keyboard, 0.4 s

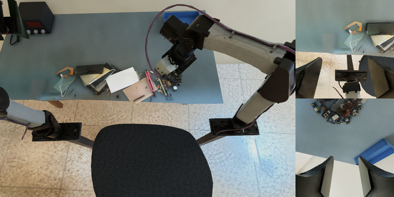R 135 626 425, -11 97 20, -68 -22 70, 46. L -476 478 425, -3 88 47, 100 0 6, 87. Camera 780, -1 93 36, 100 1 0

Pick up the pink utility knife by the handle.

R> a58 f40 s58 i2 q30 l8 x1
